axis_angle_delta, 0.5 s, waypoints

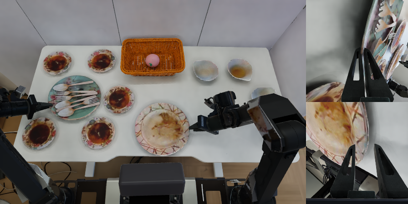R 262 -174 45, 5 62 -78, -7 -78 -62, 27. L 373 446 39, 39 -67 -63, 31 -55 78, 6. Camera 2 -2 856, 43 -1 -90, -1 -100 0

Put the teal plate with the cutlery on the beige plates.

right position: 2.9 -3.1 5.5; rotation: -0.25 0.05 -0.97 8.8; gripper: 2.8
left position: -0.3 0.3 3.3; rotation: -0.88 -0.48 -0.03 18.4; gripper: 0.0
